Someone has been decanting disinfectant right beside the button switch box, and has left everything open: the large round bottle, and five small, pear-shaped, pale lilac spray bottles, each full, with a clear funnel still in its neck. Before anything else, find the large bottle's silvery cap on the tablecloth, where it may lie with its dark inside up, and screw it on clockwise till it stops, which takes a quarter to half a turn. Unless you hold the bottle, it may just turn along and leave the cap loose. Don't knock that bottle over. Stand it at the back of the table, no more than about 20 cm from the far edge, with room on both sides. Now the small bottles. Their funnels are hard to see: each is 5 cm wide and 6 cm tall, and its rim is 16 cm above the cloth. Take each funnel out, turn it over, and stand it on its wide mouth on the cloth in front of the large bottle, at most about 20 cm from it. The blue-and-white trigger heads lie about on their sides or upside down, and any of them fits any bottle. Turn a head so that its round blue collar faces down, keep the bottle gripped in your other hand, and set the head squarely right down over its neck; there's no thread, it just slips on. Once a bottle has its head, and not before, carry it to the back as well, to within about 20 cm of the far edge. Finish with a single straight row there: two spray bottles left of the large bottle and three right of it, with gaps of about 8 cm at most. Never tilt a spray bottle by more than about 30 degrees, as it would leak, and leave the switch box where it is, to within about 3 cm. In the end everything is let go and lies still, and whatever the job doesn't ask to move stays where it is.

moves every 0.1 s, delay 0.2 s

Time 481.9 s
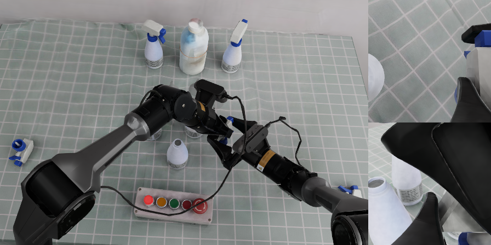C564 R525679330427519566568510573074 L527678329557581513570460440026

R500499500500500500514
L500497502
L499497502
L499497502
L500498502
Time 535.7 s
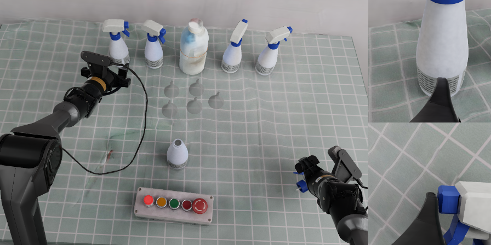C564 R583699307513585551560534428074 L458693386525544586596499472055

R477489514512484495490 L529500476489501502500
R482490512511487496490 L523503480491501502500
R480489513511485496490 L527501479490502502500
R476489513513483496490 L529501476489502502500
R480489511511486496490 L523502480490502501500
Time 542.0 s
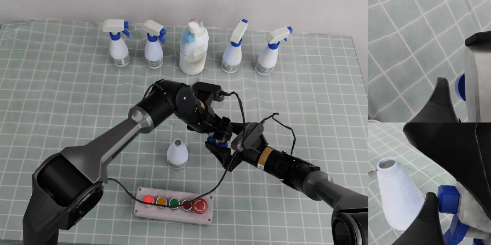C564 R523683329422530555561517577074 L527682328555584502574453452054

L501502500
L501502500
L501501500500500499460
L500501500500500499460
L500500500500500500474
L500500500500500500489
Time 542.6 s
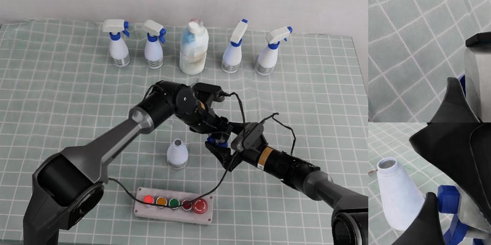C564 R523683329422530555562517577074 L527683328555583503574452452026

L500500500500500500489
L499500500500500500489
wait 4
R500500500499500500521
R500500500500500500521
R500500500500500500514
L501498501
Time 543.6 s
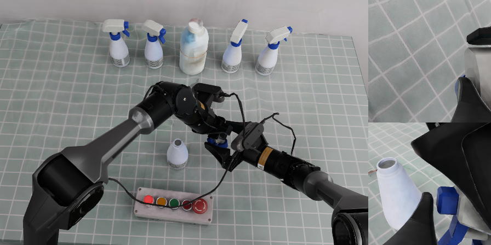C564 R523683329422530555561517577093 L527684328555583502574453452026

L501498501
L501498501
L501498501
L501498501
L501498501
R504500498 L501498501
R509498495 L501498501
R516496489
R521496484
R515500482499495499488 L495495498502499502490
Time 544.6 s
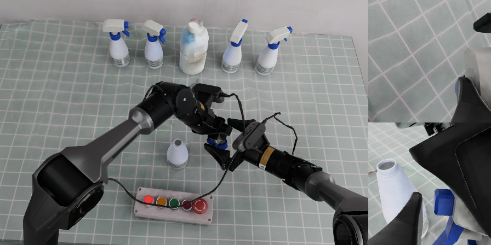C564 R526681328423529556562516577093 L527683328555583502574452452026

R507505482500492497488 L491490497504498503490
R494512486501487495494 L481480493508496506490
R485517490502485494500 L474473489511494509490
R484516494502486495500 L474474489511494509490
R481517496503485494500 L473474489512494509490
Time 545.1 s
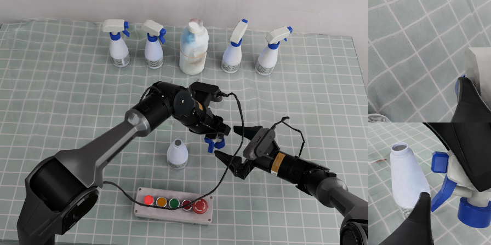C564 R527683323418533547553512584082 L522677327550586512578461451026

R479518496503484494500 L470474489512494510490
R480517496503486495500 L473478490511494509490
R481517495503486495500 L472479491511494509490
R482516495503487495500 L472482491510495509490
R483515496502488495500 L473485491509495509490
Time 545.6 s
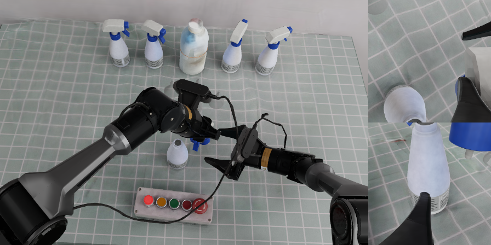C564 R520689323413537534539507592082 L513667324541587528584475452026

R486514496502490496500 L477488492508496508490
R488513495502491496500 L479493493507496507490
R490513495502492496500 L481497494505497506490
R491512495501493496500 L483499495504497506490
R493511496501495496500 L485500496504498505490
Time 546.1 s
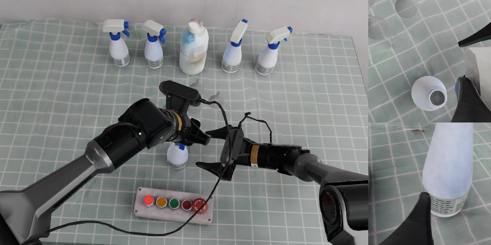C564 R514693321411540522525503597082 L505661322532585541589488455026

R494510496501496496500 L487500496504498505490
R495511496501496496500 L487501496504498504490
R495511495501496497500 L488501496504498504490
R495510496501496497500 L489502497503498504490
R497508497501497497500 L492501499503499503490
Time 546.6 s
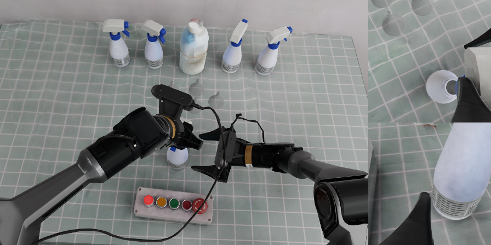C564 R511695320411542518520501598082 L500661320527585545590494457026

R499507498501498498500 L495500499
R500506499 L496500499
R500506499 L497500499
R500505499 L497500500
R500505499 L497500500
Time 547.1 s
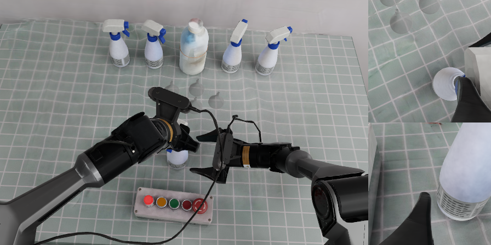C564 R511696320411542516518500598082 L499661320526585547590496458026

R500504499 L498500500
R500503500
R500502500
hold
hold
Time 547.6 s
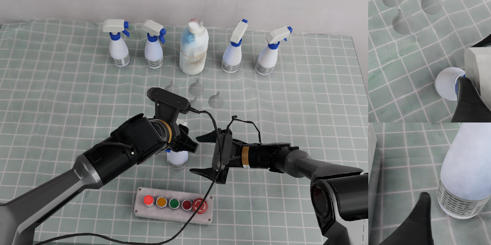C564 R510697320411543516518500598082 L499661320525584547590497458026

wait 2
R490505501 L501504501
R481509503 L502507503500500501490
R477511505 L503509503
R484506506 L502508503
R487504506 L503509503499500502490
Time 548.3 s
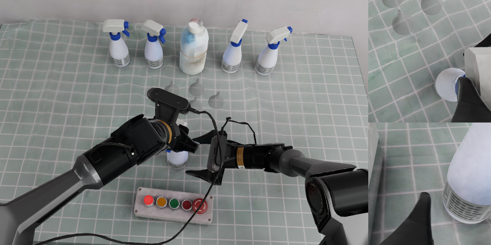C564 R506700319411544514516500599082 L499662321525584548590497457026

R488503506 L503510502
R487504505 L503510502
R489503505 L502508502
R491502505 L502508502
R492501505 L502509502499500502490
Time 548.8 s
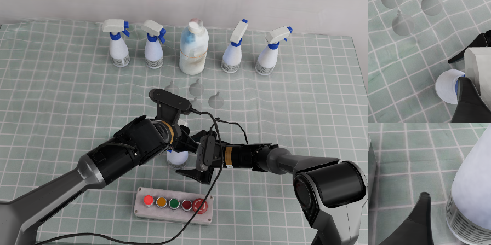C564 R501702320411544514516500599082 L500663321525584548590498457026

R492502504 L502509502
R492502504 L502509502
R494501504 L501509502
R496499504 L501508501
R498498504 L501507501
